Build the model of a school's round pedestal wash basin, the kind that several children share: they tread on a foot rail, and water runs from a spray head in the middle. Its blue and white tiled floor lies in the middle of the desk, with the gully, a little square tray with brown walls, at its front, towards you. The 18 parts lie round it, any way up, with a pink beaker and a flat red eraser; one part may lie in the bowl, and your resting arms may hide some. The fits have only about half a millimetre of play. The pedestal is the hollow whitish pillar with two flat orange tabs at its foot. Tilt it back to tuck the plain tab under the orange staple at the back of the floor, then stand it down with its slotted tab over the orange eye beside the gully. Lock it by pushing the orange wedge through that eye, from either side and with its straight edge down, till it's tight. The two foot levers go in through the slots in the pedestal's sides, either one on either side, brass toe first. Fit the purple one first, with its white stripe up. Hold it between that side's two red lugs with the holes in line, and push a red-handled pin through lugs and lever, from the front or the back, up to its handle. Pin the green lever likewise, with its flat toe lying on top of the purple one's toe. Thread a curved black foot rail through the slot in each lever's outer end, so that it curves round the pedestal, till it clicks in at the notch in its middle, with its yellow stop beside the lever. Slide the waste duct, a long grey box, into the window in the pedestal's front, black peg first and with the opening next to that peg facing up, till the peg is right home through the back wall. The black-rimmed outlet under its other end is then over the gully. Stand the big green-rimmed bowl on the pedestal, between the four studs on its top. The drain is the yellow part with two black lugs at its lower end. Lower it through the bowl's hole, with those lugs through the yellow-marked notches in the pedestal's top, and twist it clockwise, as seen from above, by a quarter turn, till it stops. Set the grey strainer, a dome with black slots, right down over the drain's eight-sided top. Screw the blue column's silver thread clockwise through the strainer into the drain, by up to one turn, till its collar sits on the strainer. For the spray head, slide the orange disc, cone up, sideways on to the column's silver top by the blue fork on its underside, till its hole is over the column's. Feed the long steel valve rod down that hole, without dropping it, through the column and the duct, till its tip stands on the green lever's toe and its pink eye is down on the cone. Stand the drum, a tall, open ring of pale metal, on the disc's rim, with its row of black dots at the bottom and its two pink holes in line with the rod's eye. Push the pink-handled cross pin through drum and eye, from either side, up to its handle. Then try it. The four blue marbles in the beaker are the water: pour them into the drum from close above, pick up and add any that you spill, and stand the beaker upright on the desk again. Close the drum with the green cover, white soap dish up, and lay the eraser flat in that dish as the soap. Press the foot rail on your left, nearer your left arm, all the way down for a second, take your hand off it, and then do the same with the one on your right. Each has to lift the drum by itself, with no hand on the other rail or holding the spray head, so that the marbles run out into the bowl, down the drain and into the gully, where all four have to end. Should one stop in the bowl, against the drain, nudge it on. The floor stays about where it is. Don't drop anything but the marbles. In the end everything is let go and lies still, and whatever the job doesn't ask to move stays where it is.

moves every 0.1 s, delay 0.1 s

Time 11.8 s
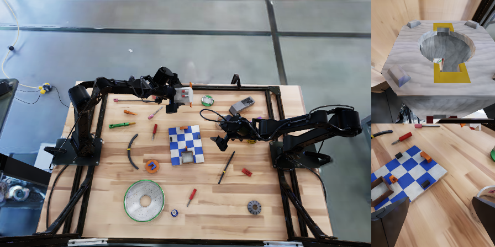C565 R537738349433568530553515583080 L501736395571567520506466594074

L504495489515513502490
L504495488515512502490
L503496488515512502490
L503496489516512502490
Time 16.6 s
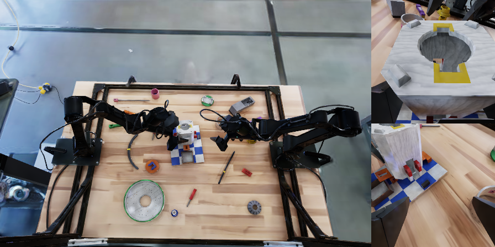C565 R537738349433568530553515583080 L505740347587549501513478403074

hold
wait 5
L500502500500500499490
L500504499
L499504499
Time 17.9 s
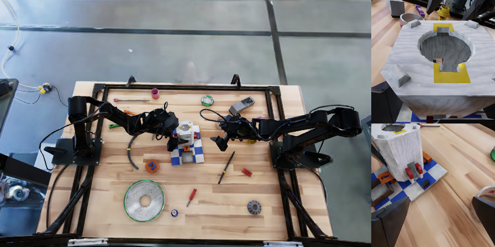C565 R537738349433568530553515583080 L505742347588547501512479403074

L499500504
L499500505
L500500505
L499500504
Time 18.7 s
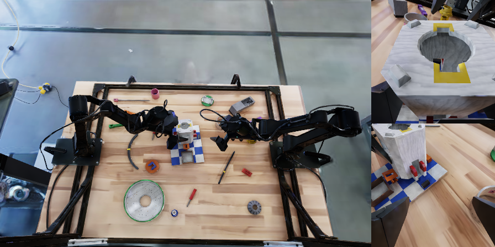C565 R537738349433568530553515583080 L504743349588547502512481403074

L501503498506500501490
L501504498507499501490
L500503498507499501490
L500503497506500501490
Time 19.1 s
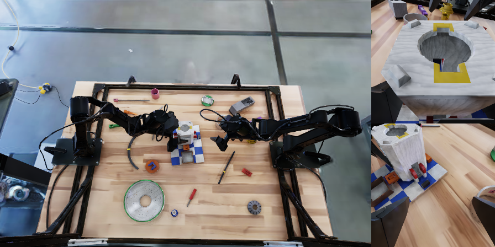C565 R537738349433568530553515583080 L505744348588547507512491401074

L500503498506500501490
L500504497507500501490
L500504498507500501490
L500504499504500500490
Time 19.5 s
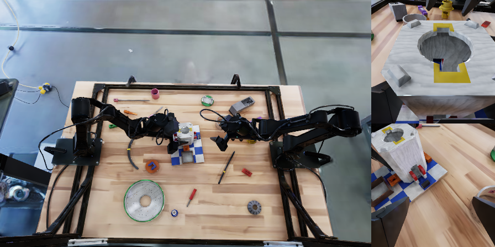C565 R537738349433568530553515583080 L505745347587547511512500401074

L500505500
L501502500
L500500500
hold
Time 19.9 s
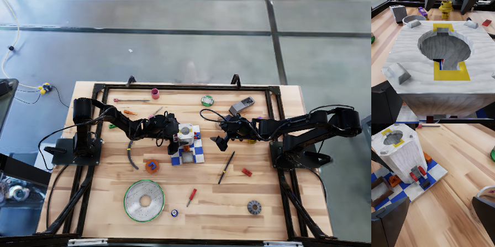C565 R537738349433568530553515583080 L505745347588546511512501401074

hold
hold
hold
L500501500500500500514
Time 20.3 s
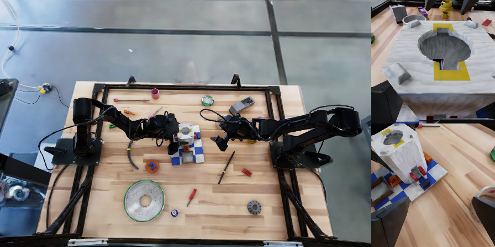C565 R537738349433568530553515583080 L505745347588546511512501401074

L501500500500500499507
L500501500500500500506
hold
hold
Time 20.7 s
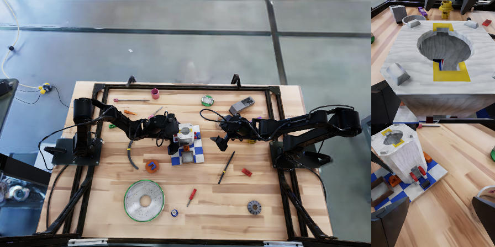C565 R537738349433568530553515583080 L505746347588547511512501401079

hold
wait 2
L496498499
L492496499
L485492498
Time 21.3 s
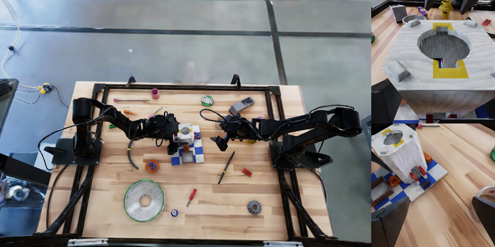C565 R537738349433568530553515583080 L504745347588546511512501401079

L479491497
L476490497
L476490498500501501500
L476494504501502506500
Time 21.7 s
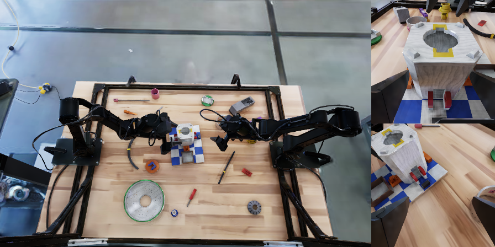C565 R537738349433568530553515583080 L495740346588547511512501401079

L476498508501504511500
L474502513501505515500
L472504516502506516500
L470505518502506517500
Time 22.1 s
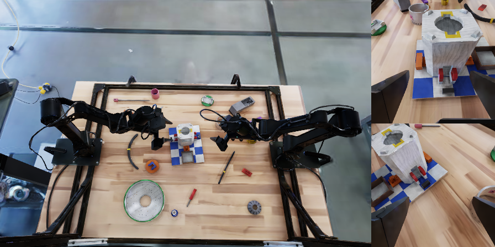C565 R537738349433568530553515583080 L485741351578562507505505400079

L469504518502506518500
L469503519502505518500
L469504518502505518500
L469504519502506518500
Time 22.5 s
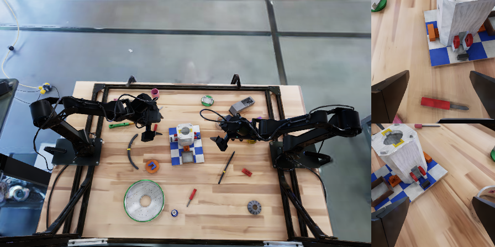C565 R537738349433568530553515583080 L473742359561579504496508400079

L469503519502506518500
L469503518502506518460
L469503518502506519460
L469503519501506519460
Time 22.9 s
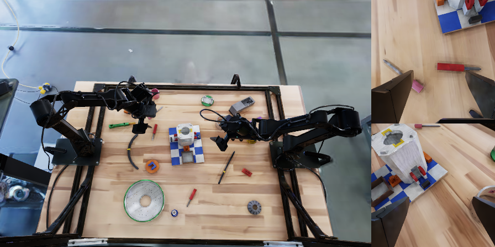C565 R537738349433568530553515583080 L460744367539592502485508401048

L469503519501507518478
L471503518501506517490
L473503516502505516500
L485501509501503509500
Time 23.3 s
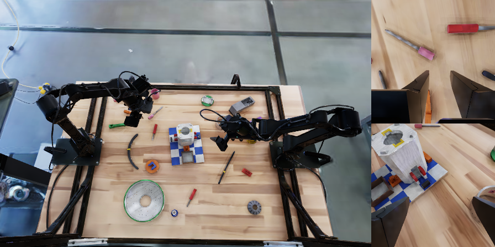C565 R537738349433568530553515583080 L449745374517599501475506403027

L487501508501503508500
L486501509501503508500
L489501507500502507500
L490501506501502506500
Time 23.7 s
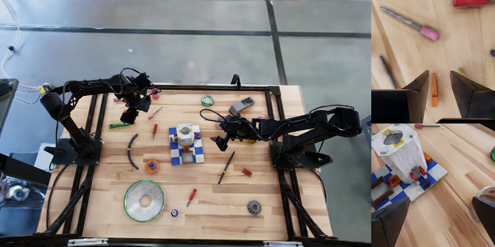C565 R537738349433568530553515583080 L443746377506600502470504405027

L491501506501502505500
L491501506501502505500
L493500505500501504500
L494501504500501504500
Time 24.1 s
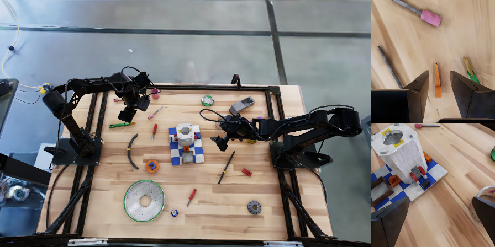C565 R537738349433568530553515583080 L441746379500600503468503405027

L495501504501501503500
L496500503
L496500502500500502500
L495500503500500503500
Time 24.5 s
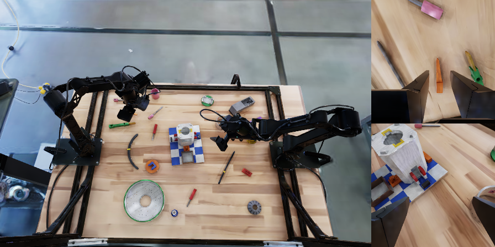C565 R537738349433568530553515583080 L439746380497600504467503406027

L495500503501501503500
L496501502
L499500501
L500500500
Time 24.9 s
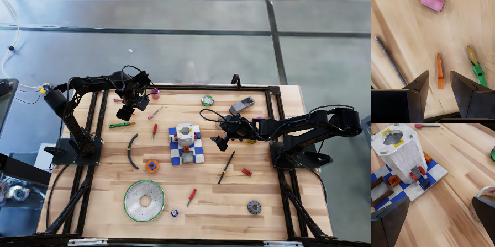C565 R537738349433568530553515583080 L438746381494600505466502406027

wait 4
L499503500500499501500
L499505500
L498509501500498500500
L497513500
L497513500499498500500
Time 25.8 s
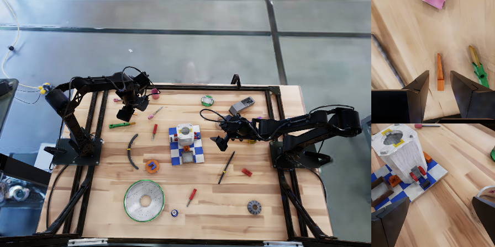C565 R537738349433568530553515583080 L437749382494600505468502405027

L497512500499498500500
L499510501
L499510501500498500500
L499505500
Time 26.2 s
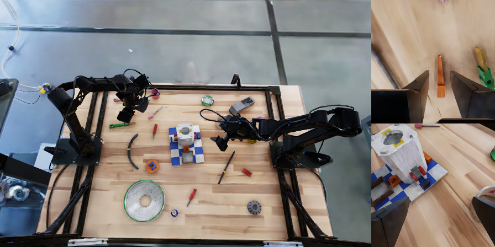C565 R537738349433568530553515583080 L436754382493600504470502405027

L500504500
L500505500
L499505500
L500504501
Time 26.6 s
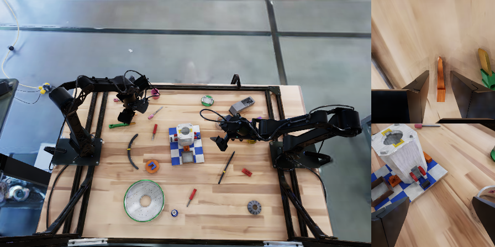C565 R537738349433568530553515583080 L436755382493600504471502404027

L500504500
L499504500
L500504500
L500504500
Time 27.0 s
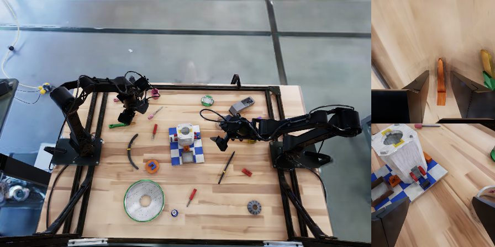C565 R537738349433568530553515583080 L436757382493600504471502404027

L500503500500500500474
L500501500500500500474
L500501500500500500486
L499501500500500500494
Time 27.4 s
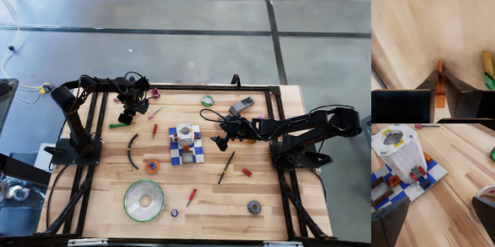C565 R537738349433568530553515583080 L436757382493600504471502404007

L500500500500500500494
L500500500500500500494
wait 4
R498495497500501503500 L500495500
R496490493500502505500 L500490500
R492482486500504510500 L503478499500498498494
R490476482500505514500 L506471498501496497494
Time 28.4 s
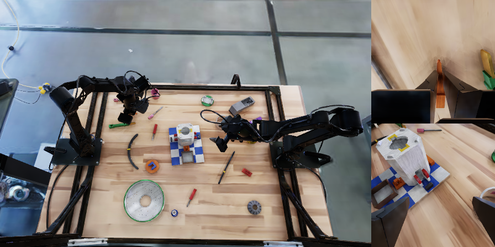C565 R535734346430564532554518582080 L436754382494600504471502404007

R491479485500505513500 L508478497501495496494
R493485490500503509500 L509489496501494495494
R495489492500502507500 L510494496501494494494
R495488492500502507500 L509494496501494495494
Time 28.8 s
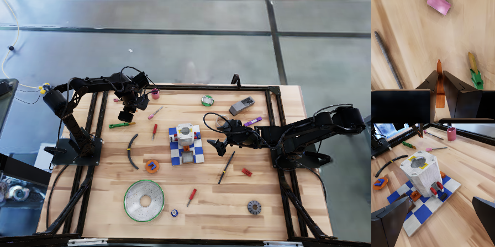C565 R532727341423552536555525580080 L439747380500600505480505402007

R496489492500503507500 L508494496500494495494
R495489493500503507460 L509494496500494495494
R495488492500503507460 L509494496501494495494
R495488491499502507463 L510494496501494495494
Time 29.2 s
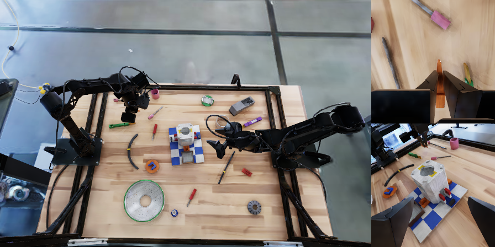C565 R530723338420545540555530578049 L443745379506600506488507401007

R495489492500502507482 L510494495500493494494
R495490492500502506493 L509495495500494494494
R495488493500503506500 L509495495500494495494
R495488492500503507500 L509494495500494495494
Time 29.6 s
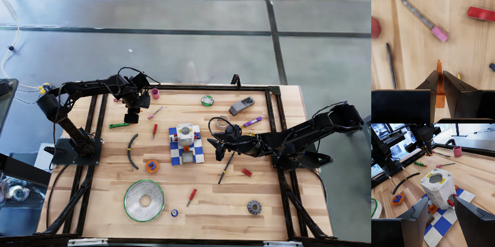C565 R528719335417537542554534577032 L446743377513599507497507400007

R495487492500502508500 L510493495500494494494
R495488492500502507500 L510494494500494494494
R495490492499503506500 L509495495500494495494
R497494495500502504500 L510494494500494495494
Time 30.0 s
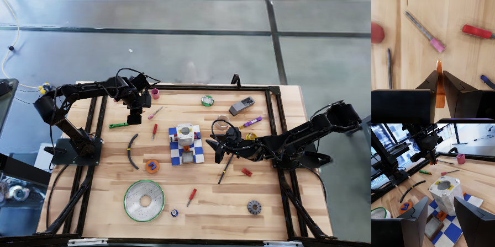C565 R525714332415529545553539575032 L450741375519598508506507400007

R499498498 L511493493500493494494
L512492493500493493494
L511493493499493493494
L512493493499492493494
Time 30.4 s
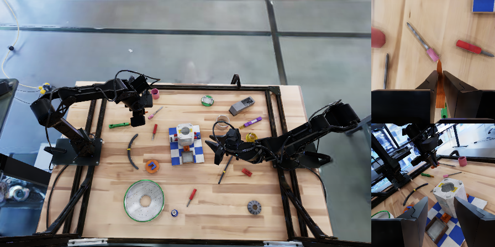C565 R525713331415527545553540575032 L454738372527596510516506402007

L512493492499492493494
L512493492499493493494
L512493492499493493494
L507495495500496496494
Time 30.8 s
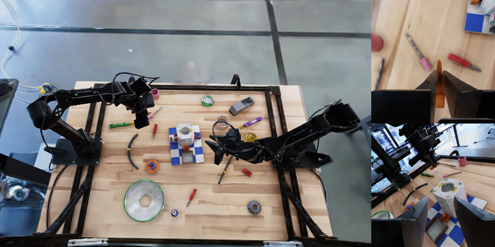C565 R525713331415528545553540575032 L459735369534593512527502404007

L507495495500496496494
L509494494499494494494
L512493492499493493494
L512493492499493493494
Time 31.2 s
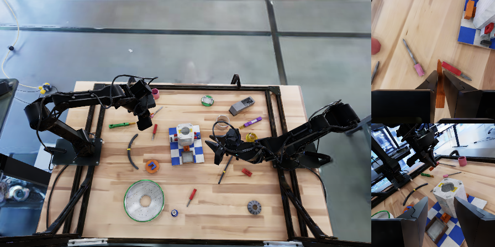C565 R525713331415528545553540575032 L463733367540591514535499406007

L507495495500495496494
L507496496500495496494
L509495495499494495494
L512494492499493493494
